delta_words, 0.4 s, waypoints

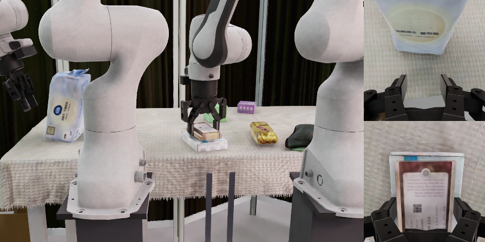R 66 332 1121, 0 100 -1, 93 0 36, 68. L -470 268 1185, 38 93 -2, -4 0 -100, 43. Camera 375, 0 26 97, 100 0 0

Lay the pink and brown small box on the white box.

R left 1 up 1 away 1 tipaway 0 open 16 L right 0 close 1
